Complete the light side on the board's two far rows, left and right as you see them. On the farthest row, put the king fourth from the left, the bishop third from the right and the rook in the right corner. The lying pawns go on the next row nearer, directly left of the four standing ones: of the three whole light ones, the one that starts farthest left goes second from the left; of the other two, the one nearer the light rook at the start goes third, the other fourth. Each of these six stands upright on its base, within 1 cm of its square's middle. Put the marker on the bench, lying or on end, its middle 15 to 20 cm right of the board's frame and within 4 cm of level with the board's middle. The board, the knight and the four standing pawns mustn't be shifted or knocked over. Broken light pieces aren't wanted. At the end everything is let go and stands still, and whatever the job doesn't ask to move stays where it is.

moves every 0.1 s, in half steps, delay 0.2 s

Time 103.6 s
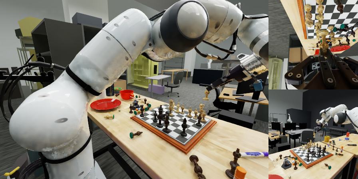C514 R602539398449566555422492437015e524485334

R525524512511494495490
R520528509509494495490
R517530506507496496490
R514534506507496499490
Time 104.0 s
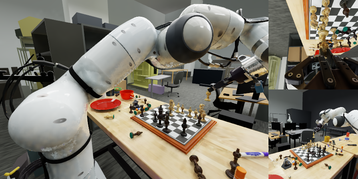C514 R605540400449566555424496435015e527491334

R514532506507498499490
R514528506507498499490
R511522506507498499490
R511518506507498499490
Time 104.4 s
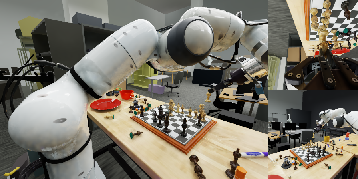C514 R606542400449566555425496435015e528493334

R511516506507498499490
R511518506507498499490
R510518505507498499490
R507514502
